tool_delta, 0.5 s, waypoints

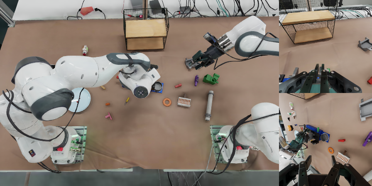R 301 801 443, -60 77 -21, 79 61 2, 60. L 42 926 482, 13 71 70, 98 0 -18, 8. Camera 1055, -2 94 33, 100 2 0

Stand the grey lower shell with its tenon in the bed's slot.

R500500500499500500499 L489500509499499501492
